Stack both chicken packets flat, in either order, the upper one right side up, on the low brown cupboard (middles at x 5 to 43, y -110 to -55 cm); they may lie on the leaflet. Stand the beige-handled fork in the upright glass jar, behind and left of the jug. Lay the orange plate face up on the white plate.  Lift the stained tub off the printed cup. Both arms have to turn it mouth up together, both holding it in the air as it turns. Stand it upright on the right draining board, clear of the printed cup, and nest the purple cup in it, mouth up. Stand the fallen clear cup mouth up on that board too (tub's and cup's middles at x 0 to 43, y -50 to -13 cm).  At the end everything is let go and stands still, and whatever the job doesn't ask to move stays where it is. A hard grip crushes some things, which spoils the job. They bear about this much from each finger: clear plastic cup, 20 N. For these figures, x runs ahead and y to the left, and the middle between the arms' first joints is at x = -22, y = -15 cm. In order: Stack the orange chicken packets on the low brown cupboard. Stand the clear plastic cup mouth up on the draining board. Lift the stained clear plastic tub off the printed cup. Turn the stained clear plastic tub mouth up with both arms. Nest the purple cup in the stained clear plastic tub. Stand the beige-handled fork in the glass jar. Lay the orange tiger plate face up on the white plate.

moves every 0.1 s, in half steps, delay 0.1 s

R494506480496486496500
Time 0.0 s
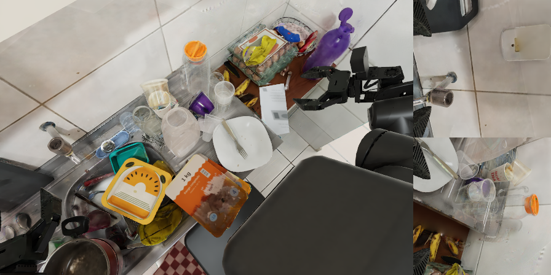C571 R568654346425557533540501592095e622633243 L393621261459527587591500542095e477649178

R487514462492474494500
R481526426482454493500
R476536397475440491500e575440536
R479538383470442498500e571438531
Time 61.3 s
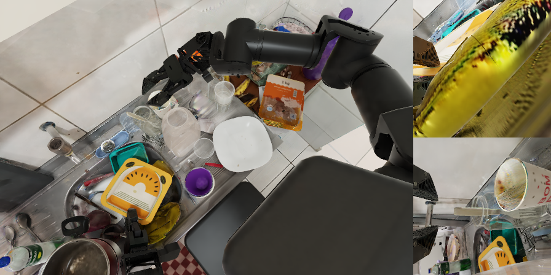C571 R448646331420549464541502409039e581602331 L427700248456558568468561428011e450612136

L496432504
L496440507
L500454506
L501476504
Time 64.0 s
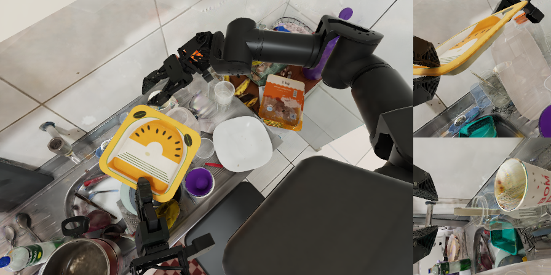C571 R448646331420549464541502409039e581602331 L458634270465535587465582454011e449611136

L607466583500540508490
L614480576496542510490
L617484570494542511490
L620502564493542513490
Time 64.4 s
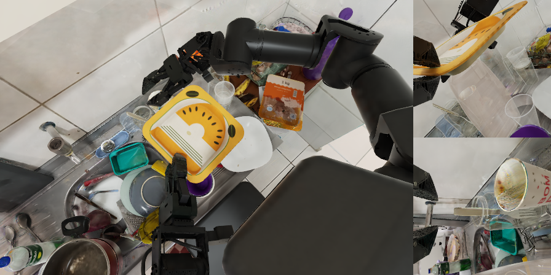C571 R448646331420549464541502409039e581602331 L481631285490537592449577463011e451625149

L621514563493542513490
L607548557487534510490
L594570556483526508490
L576602546480516506490
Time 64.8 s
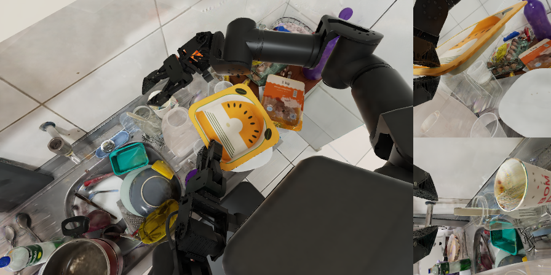C571 R448646331420549464541502409039e581602331 L504638296511545589435570472011e454637168

L563614538482510504490
L551630526483500506490
L542632520489494506490e566532507
L540622506492492503490e568526489
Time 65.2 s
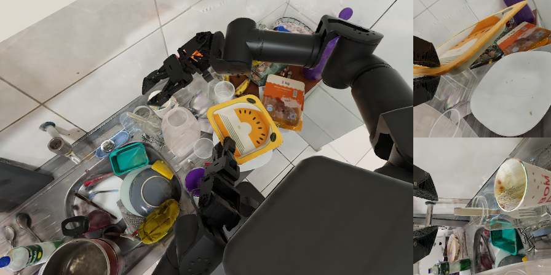C571 R448646331420549464541502409039e581602331 L514660304511555583430564467011e462643178

L535610496494490503490
L525580494497494500490
L520564492
L507550499
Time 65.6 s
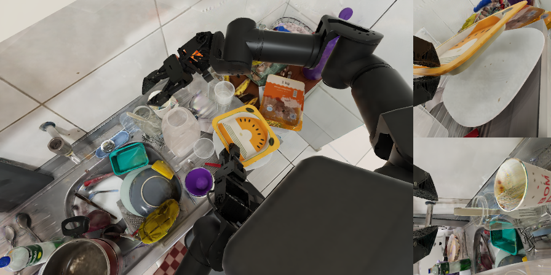C571 R448646331420549464541502409039e581602331 L519679304506557582431562462011e472647176

L507548499
L507544499
L506540497
L506524497499500501522
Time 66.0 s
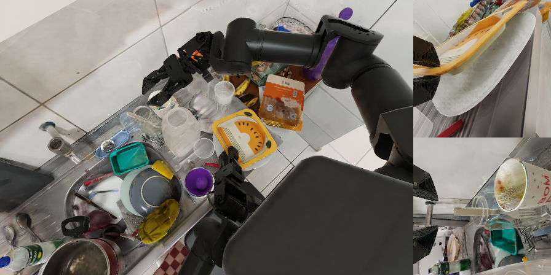C571 R448646331420549464541502409039e581602331 L519688304506557582431562462011e473647175

L507510499499500501522
L506502500499500499519
L504504499499500499509
L503504497
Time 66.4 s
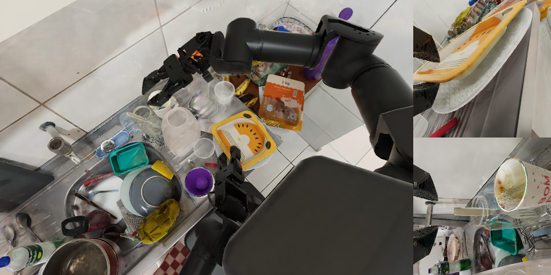C571 R448646331420549464541502409039e581602331 L519689304506557582431562462030e474647175

L503504497
L501504499
hold
hold
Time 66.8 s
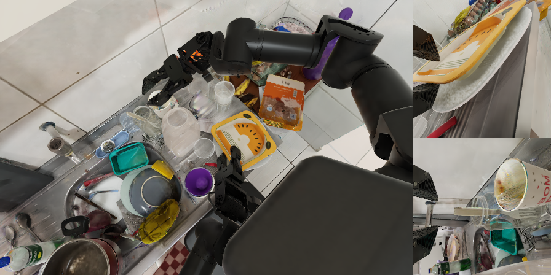C571 R448646331420549464541502409039e581602331 L519690304506557582431562462032e474647174

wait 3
L497488489
L493476479
L487464473500502500500
L486458474
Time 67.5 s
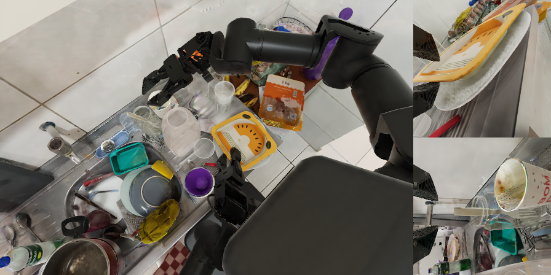C571 R448646331420549464541502409039e581602331 L519687301506557582431562462032e472647173

L482438482501508501500
L482424487501514501500
L476430498503510503500
L479448501503506503500
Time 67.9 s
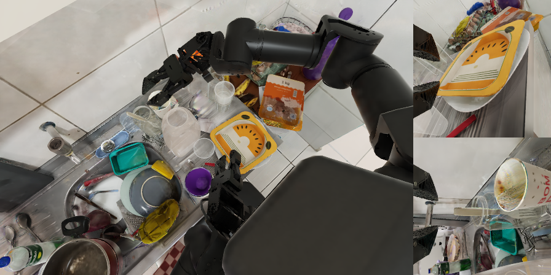C571 R448646331420549464541502409039e581602331 L517676297512558581429562466032e465644170

L489474500
L490490501
L494498500
L494500500
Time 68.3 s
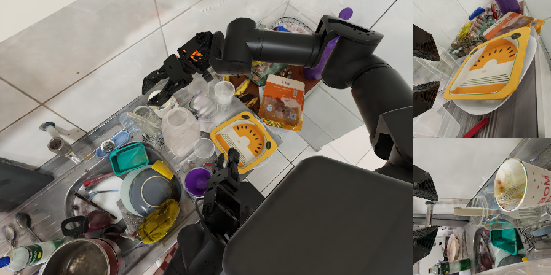C571 R448646331420549464541502409039e581602331 L516671297513557581428562468032e462642171

L494500500
L496498501
hold
hold
hold
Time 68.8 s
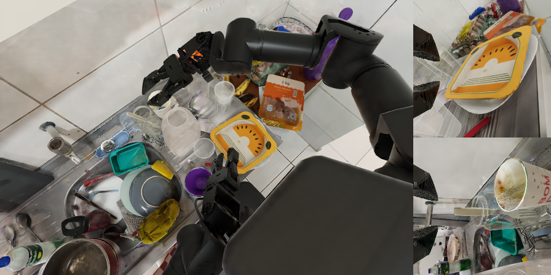C571 R448646331420549464541502409039e581602331 L515671297513557581428561468032e462642171

hold
hold
hold
hold
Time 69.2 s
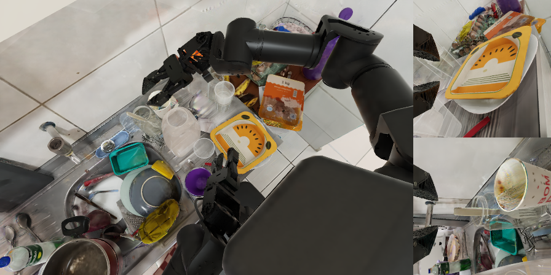C571 R448646331420549464541502409039e581602331 L515671297513557581428561468032e462642171

hold
hold
hold
hold
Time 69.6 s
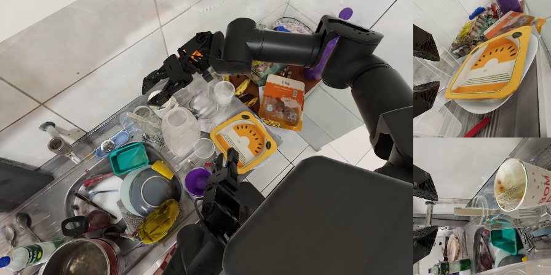C571 R448646331420549464541502409039e581602331 L515671297513557581428561468032e462642171

hold
hold
hold
hold
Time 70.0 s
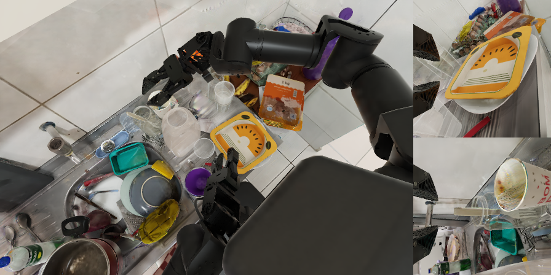C571 R448646331420549464541502409039e581602331 L515671297513557581428561468032e462642171

done
